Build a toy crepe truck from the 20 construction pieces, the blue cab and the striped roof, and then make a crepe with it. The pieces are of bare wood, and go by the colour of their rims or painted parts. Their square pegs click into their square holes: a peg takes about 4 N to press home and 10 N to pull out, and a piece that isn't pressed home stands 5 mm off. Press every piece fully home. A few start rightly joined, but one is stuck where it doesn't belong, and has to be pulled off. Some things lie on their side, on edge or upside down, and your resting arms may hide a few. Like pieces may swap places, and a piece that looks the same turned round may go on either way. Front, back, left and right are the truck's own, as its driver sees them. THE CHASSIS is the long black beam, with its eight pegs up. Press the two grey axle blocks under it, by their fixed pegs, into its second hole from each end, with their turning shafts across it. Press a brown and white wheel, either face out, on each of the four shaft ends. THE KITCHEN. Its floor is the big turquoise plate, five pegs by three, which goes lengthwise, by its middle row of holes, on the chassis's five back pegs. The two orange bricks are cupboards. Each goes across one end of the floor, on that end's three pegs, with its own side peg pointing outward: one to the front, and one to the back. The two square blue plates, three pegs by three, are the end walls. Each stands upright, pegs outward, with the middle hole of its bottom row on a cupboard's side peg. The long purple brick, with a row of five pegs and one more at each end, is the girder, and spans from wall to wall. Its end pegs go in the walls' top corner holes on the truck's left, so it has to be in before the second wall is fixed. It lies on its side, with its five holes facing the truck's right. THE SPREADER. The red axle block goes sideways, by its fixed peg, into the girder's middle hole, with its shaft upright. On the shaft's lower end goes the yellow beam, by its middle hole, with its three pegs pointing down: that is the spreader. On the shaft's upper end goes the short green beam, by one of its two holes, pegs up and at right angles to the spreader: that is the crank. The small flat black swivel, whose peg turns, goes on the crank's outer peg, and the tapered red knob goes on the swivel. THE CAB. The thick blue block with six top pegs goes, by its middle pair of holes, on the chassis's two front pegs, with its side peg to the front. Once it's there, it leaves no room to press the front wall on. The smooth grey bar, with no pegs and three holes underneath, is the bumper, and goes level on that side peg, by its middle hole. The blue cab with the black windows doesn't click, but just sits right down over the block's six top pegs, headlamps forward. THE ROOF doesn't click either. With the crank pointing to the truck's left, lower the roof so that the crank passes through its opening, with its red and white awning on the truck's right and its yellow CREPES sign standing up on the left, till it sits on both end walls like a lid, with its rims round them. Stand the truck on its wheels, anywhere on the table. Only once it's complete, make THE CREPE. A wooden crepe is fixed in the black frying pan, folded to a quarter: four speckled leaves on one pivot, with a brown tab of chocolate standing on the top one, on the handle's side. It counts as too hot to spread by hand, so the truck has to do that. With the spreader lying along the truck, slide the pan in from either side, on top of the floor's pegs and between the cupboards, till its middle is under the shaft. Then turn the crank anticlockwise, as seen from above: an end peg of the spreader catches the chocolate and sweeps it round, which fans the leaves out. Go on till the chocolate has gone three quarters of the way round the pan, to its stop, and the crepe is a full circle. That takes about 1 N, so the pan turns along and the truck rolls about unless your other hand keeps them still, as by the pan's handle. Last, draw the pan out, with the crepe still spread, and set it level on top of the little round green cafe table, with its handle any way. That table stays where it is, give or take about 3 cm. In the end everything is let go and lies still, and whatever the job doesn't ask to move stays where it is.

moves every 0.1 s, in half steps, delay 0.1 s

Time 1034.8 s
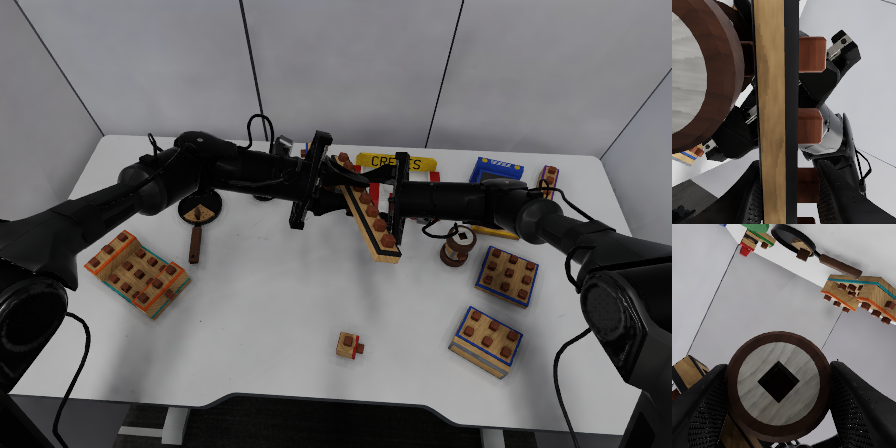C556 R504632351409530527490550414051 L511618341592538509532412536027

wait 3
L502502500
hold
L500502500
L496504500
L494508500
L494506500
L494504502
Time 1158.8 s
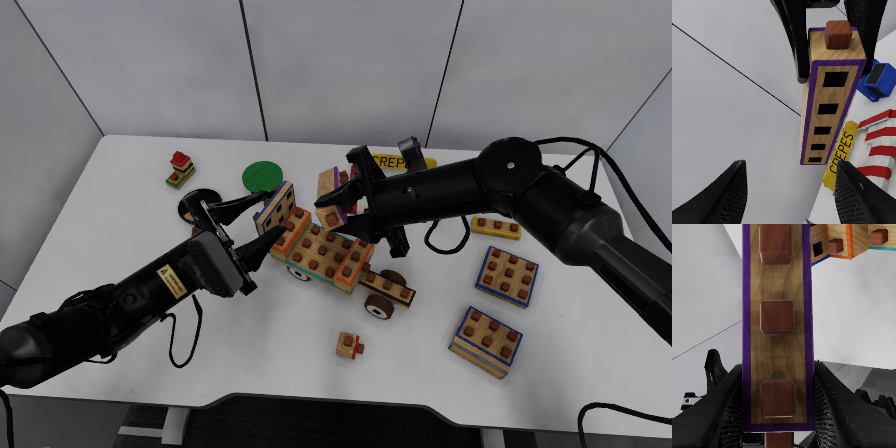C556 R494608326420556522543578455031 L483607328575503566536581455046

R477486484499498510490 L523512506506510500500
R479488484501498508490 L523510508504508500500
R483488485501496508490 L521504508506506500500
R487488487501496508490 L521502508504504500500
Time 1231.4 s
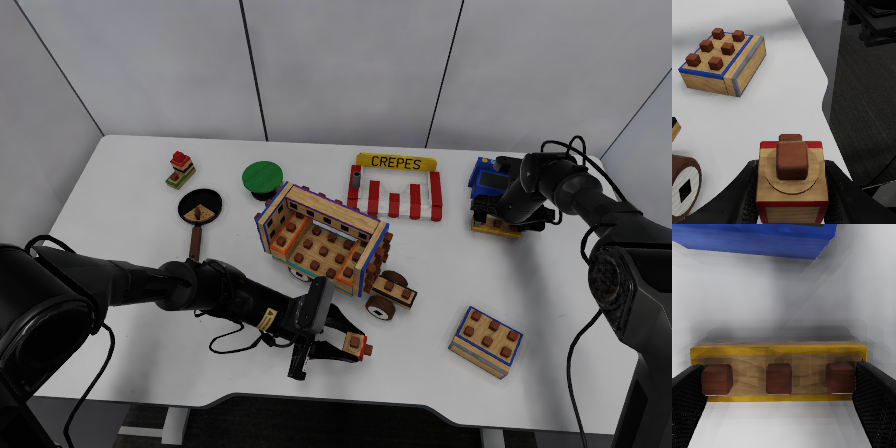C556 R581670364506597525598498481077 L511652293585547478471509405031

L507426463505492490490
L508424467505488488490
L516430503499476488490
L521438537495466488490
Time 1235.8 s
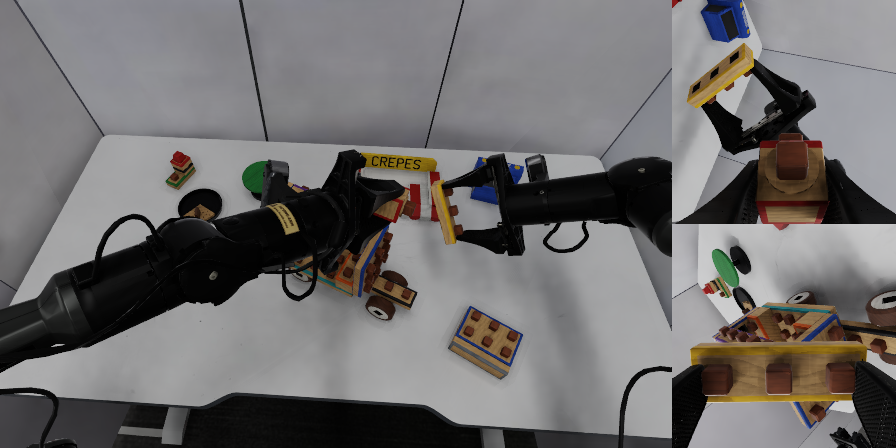C556 R541624339425558532531573440077 L517595321579534552520407531031

R448428454497504536490 L498494500477496488490
R446428452497504536490 L492522529473490494490
R448432452497502536490 L485544547474486500490
R453438457498502532490 L482560559476484506490
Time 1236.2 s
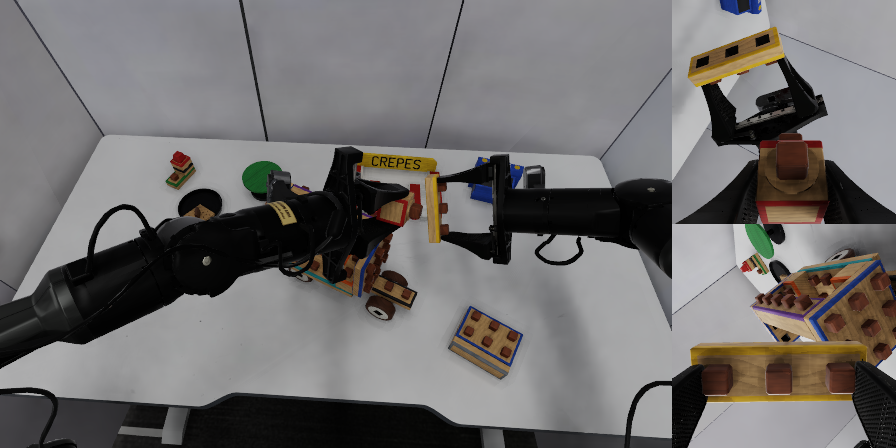C556 R535617334418545537513576436077 L518596320580536548512412546031

R463448465500500524490 L482554552483486507490
R464454469501498520490 L481544546486488505490
R464458473501498518490 L483534539490488503490
R464460475501498516490 L483528535492490503490
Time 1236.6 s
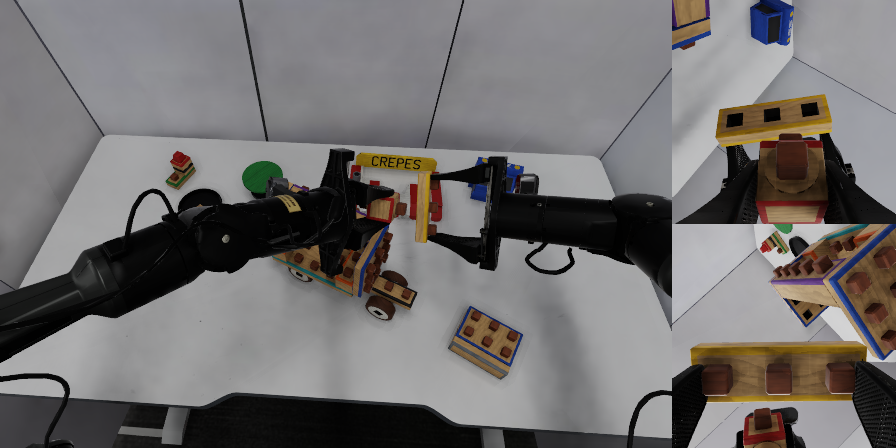C556 R530613332415536539502575434077 L515606327575545549511419557031

R464464477503498514490 L484524531494492504490
R468468478503496512490 L484520527494492502490
R472470480503496510490 L488516523496494502490
R474470480505494508490 L488512521496494502490
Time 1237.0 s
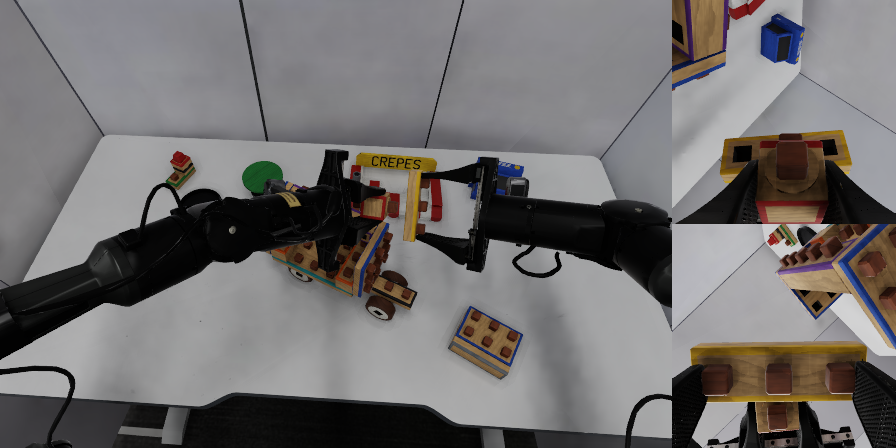C556 R527612332415533540498575434077 L514611331572548549510422561031

R478470480505494508490 L489510519
R482470477505494508490 L489508519498496502490
R486472477504494506490 L487508519498496502490
R488472477504492506490 L489506515
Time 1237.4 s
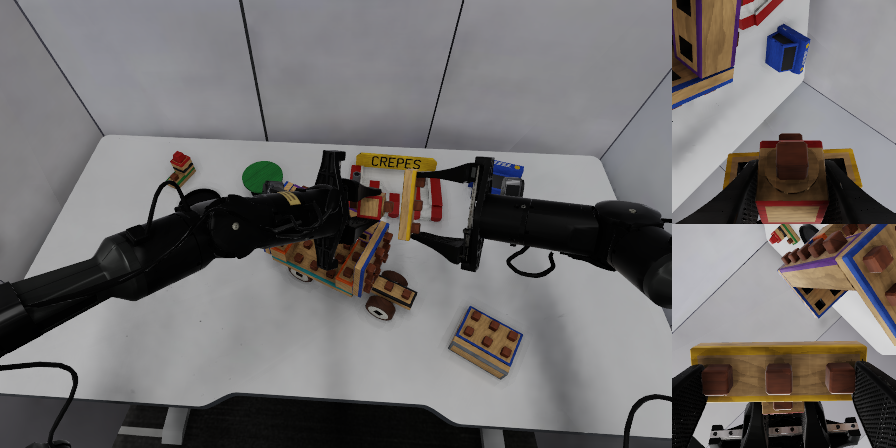C556 R525612332415533541497575433077 L513614333571550549510424564031

R488470477504492506490 L491500513
R486470477504492506490 L493496509
R488476479504492506490 L495496508
R489484485502494504490 L495496508
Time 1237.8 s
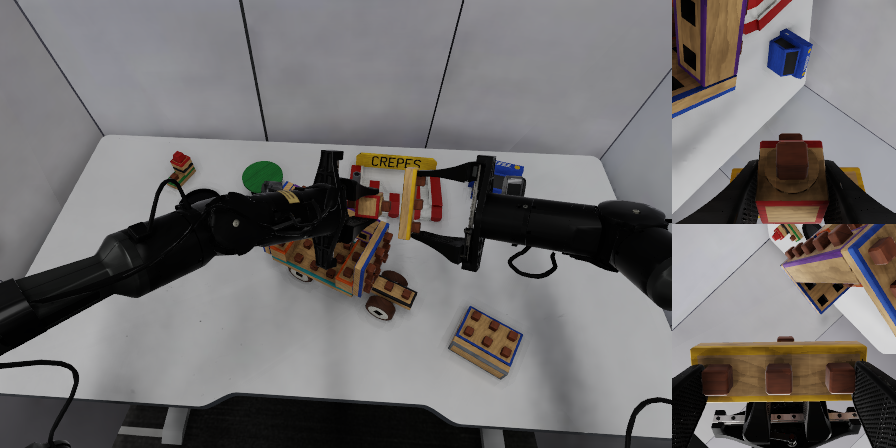C556 R525610331414531541497576435077 L512614333570551549509424565031

R493492490 L495496508
R498496496 L494496506
L496496502
hold
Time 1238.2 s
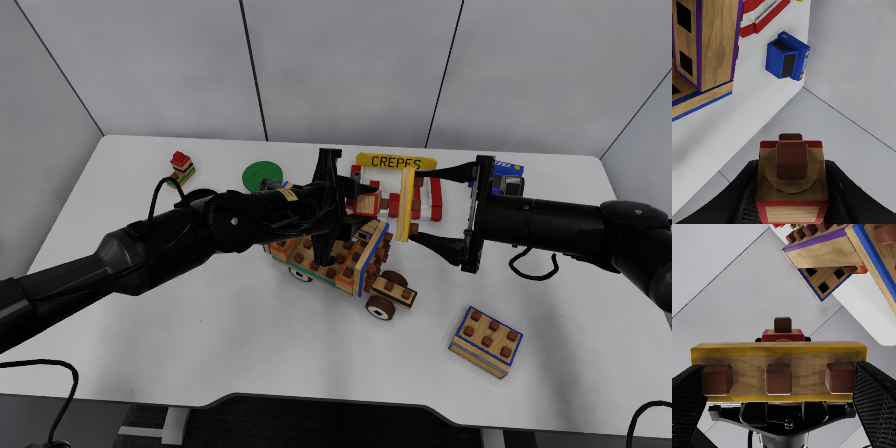C556 R524608329413530539497576435077 L511614334570551550509424564031

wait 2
R494502502
R490504503
R486506503
R484508507
R489510509
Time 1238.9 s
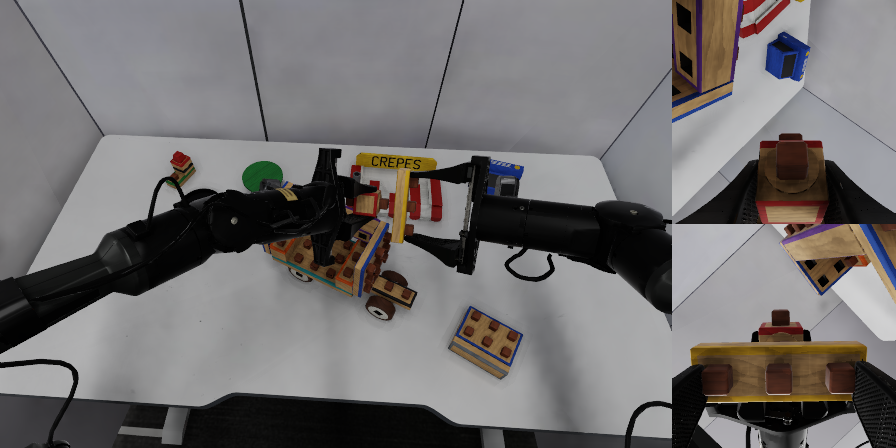C556 R522608328412529538497576435077 L511614334570551550510424564031

R495510510
R501512510
R503512510
R503512510
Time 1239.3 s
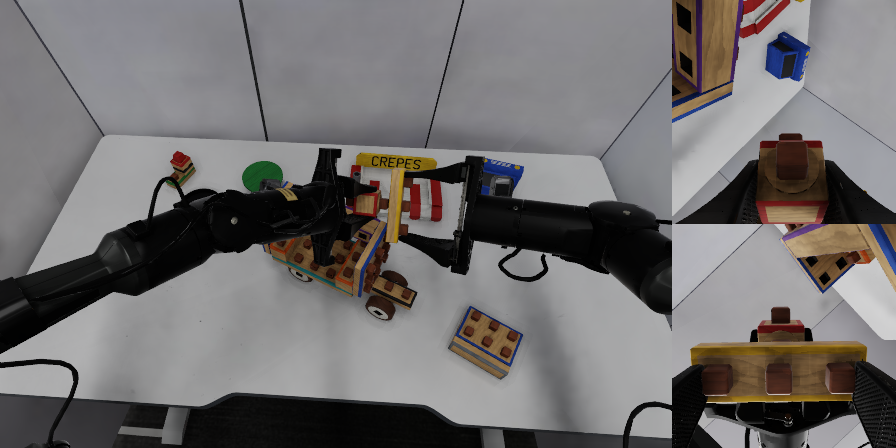C556 R520608328412529538497576435077 L511614334570551550510424564031

R503510510
R503510508
R502508506
R500504502
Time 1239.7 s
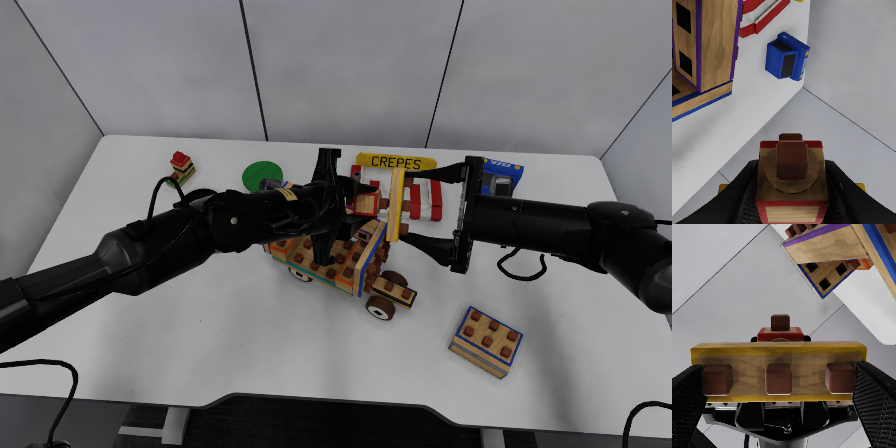C556 R520608329413530539497576436077 L511614334570551550509424564031

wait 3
R500498500
R498496500
R498496500
R496498500
R494498502
R492498505
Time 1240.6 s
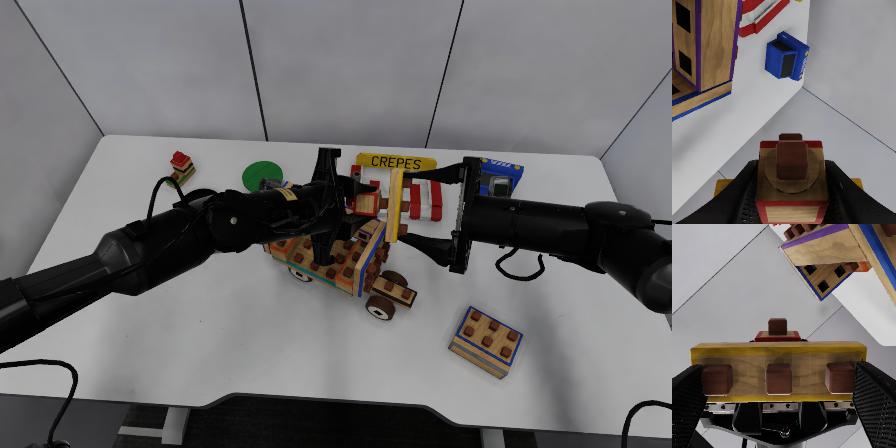C556 R520609329413530539497576435077 L511614334570551550509424564031

R494498504
R496496502
R498496502
R498494502
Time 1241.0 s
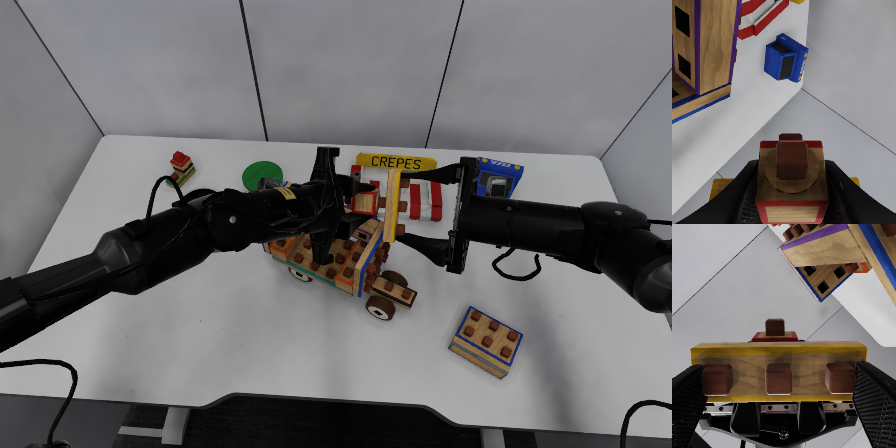C556 R519609330413530539497576435077 L511614335570551551509424564031

R498494502
R498494502
hold
hold
hold
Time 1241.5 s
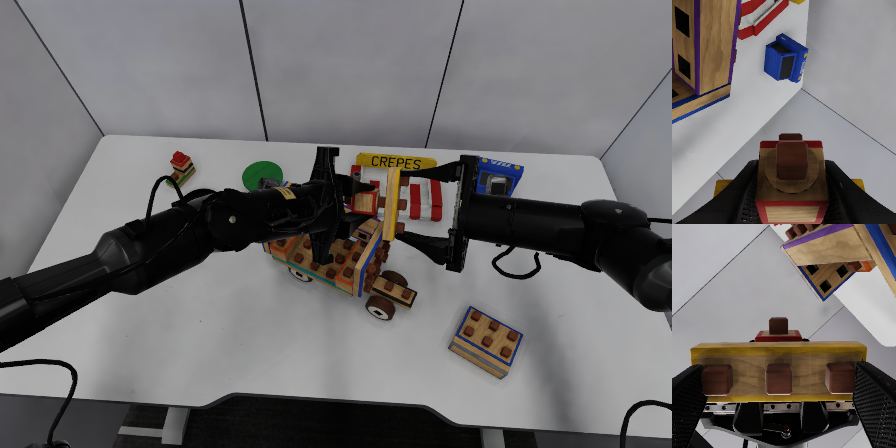C556 R519609330413530539497576435077 L511614335570551551509424564031

hold
R496500500500500498490 L502502498
R492500503500500496490 L504504498
R482500497500496498490 L509502489498502500490
R473498494500492500490 L517502481496504498490
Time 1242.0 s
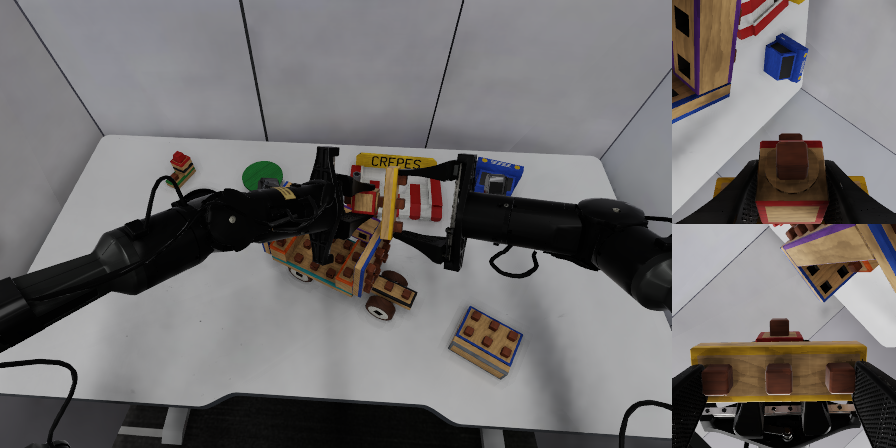C556 R518609330413531539497576435077 L511614335570551551509424564031

R473498488500490502490 L522500474496506498490
R469496482498488504490 L528500468494510496490
R472494480498490504490 L528500468494510496490
R477494482498490504490 L526500470496510498490
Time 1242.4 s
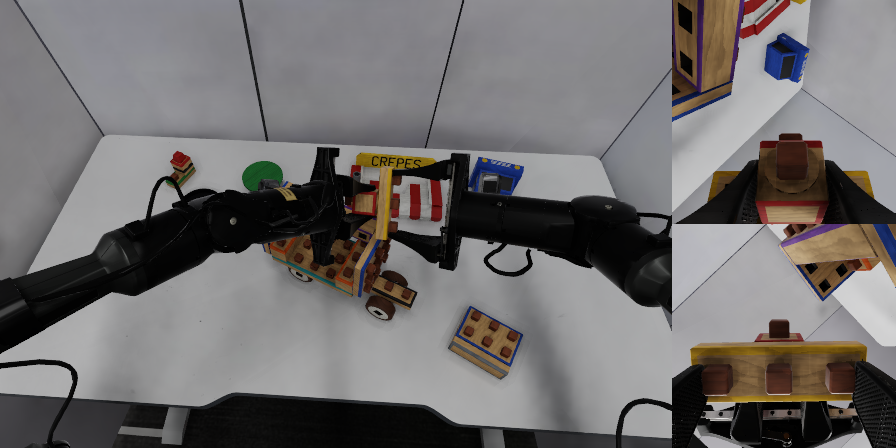C556 R517609330413531538498576435077 L511614334570551550508425565031

R481496485500492502490 L520502476498508500490
R485498489500494502490 L517502481498506500490
R489498493500496500490 L513502485498504500490
R494498494502498500490 L509502489500504500490
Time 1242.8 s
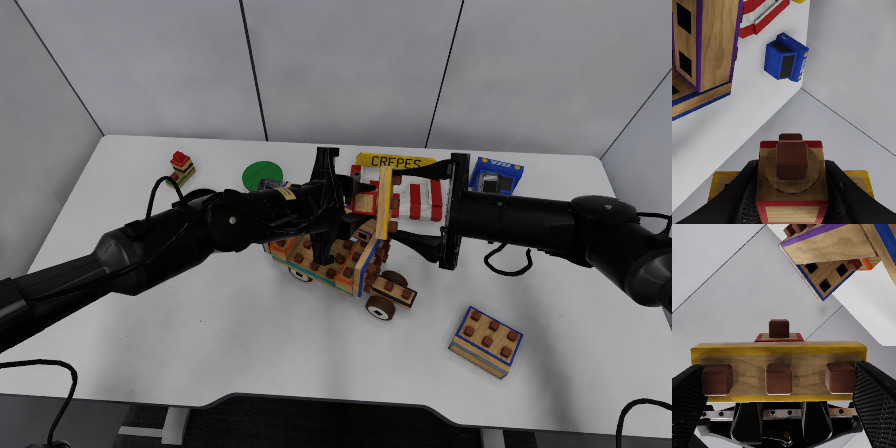C556 R517609330413531538498576435077 L511614334570551550508424565031

R496500498502500498490 L508502493502502502490
R500500500 L504502498
R502500502502502498490 L502504500
hold
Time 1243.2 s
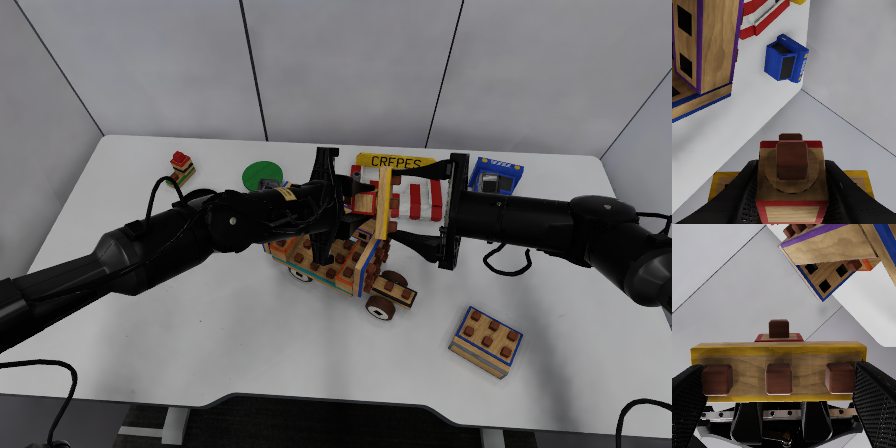C556 R517609331413531538498576435077 L511614335569551551508424565031

L504502498
L504502498
L504502498
L504502498
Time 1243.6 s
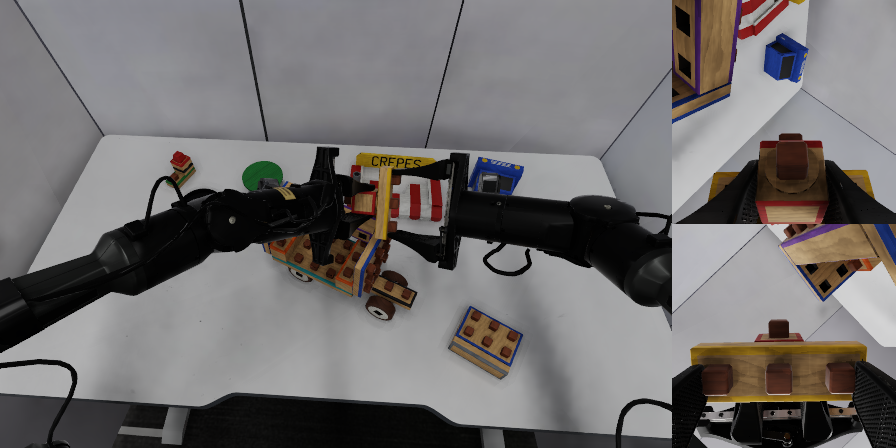C556 R517609331413531539498576435077 L511614335570551551509424564031

L502502498
L504502498
L504502498
L502502498
L502504498
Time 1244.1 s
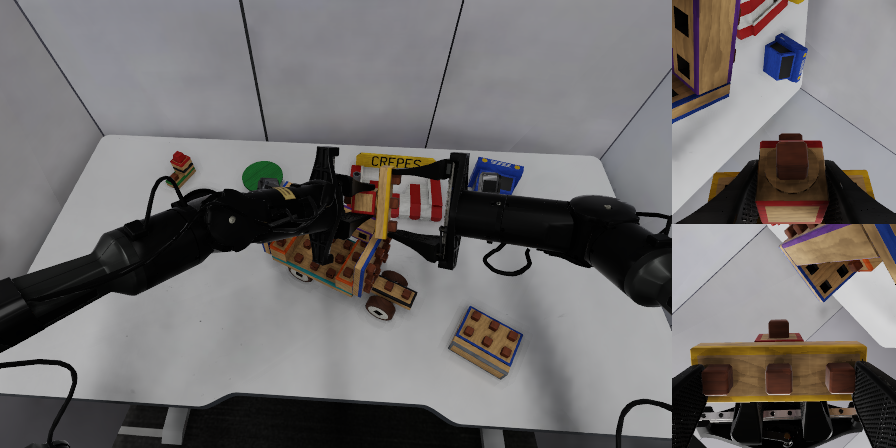C556 R517609331413531539498576435077 L511614335570551551509424564031

L502504498
hold
hold
hold
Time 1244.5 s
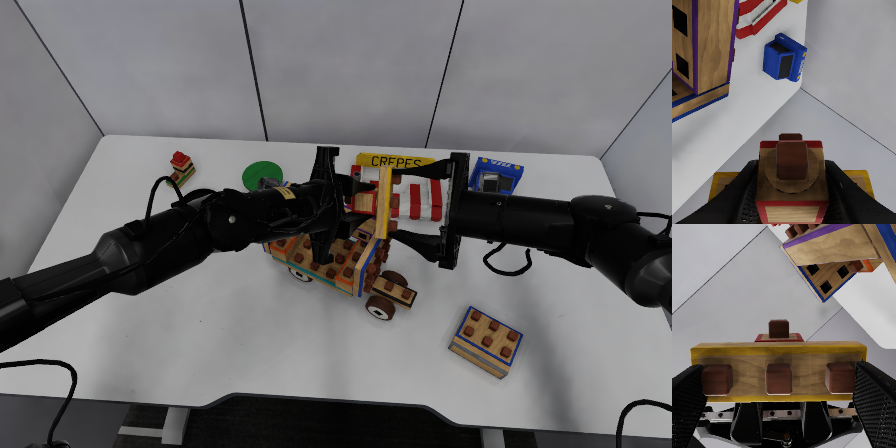C556 R517609331413531539498576435077 L511614335570550551509424564031

R500500500500500500514
R500500500500500500512
R500500500500500500510
R498498496
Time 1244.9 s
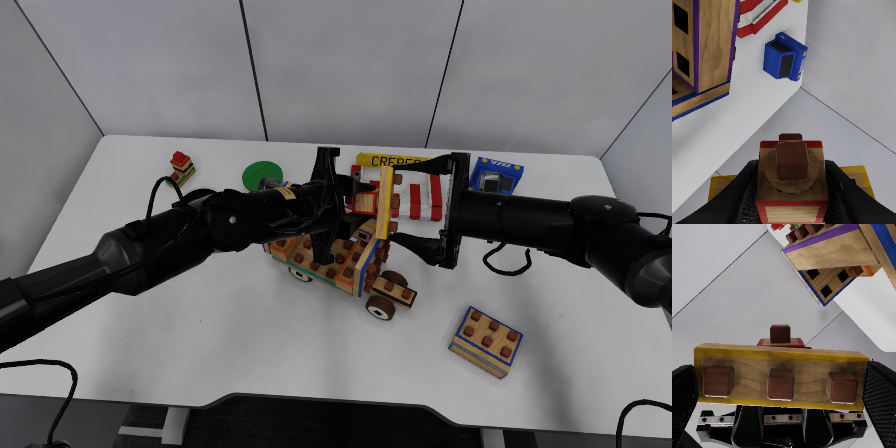C556 R517609331414532540498576435087 L511614335570550551509424564031

R498498496
R498498496
R505496492 L494502498502500504490
R515492489502496500500 L488500497505502508490
R523490484504494498500 L479500494505504510490
